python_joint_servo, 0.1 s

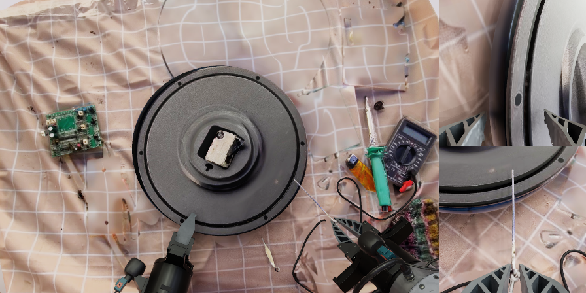R joints -96 -47 36 -70 28 -5 3, 255 -194 72, 49 39 -78, 65 -76 3, 6. L joints 99 -94 -74 -27 -84 -4 -37, 251 51 27, 79 -27 -55, 52 -18 83, 42. Camera 302 -5 741, 13 1 -99, 0 -100 -1
right.servo_j([-1.667, -0.825, 0.627, -1.215, 0.487, -0.079, 0.045])
right.gripper.move(0.006)
left.servo_j([1.720, -1.632, -1.290, -0.469, -1.472, -0.077, -0.638])
left.gripper.move(0.042)

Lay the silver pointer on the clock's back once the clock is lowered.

right.servo_j([-1.622, -1.012, 0.687, -1.220, 0.567, 0.094, -0.154])
right.gripper.move(0.001)
left.servo_j([1.750, -1.621, -1.291, -0.501, -1.471, -0.076, -0.639])
left.gripper.move(0.043)
